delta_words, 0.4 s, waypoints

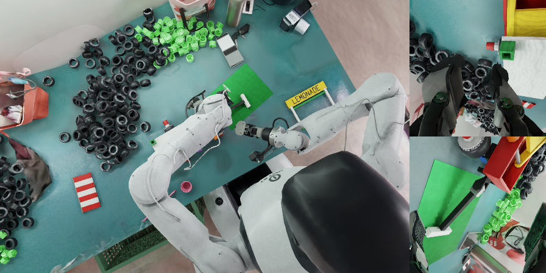R 161 1154 83, -75 62 22, -62 -78 7, 110. L -46 1071 152, -34 93 15, 29 26 -92, 25. Camera 1265, 0 100 4, 100 0 0

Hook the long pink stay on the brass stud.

R right 0 tipaway 0 close 1 L left 116 up 11 near 113 tipnear 6 ccw 8 tipleft 20 open 1
